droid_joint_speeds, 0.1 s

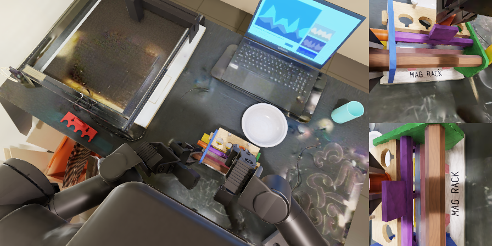R joints -23 -39 59 -117 85 -26 77, 367 -91 122, 51 1 -86, -1 100 1, 26. L joints 25 22 -30 -124 -61 19 -47, 284 40 93, 45 -47 -76, -86 0 -51, 31. Camera 166 16 899, 24 13 -96, 49 -87 0

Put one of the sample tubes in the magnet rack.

[-0.02, 0.00, -0.02, -0.07, -0.04, -0.01, 0.08, 1.00, 0.00, 0.00, 0.00, 0.00, 0.00, 0.00, 0.00, 1.00]
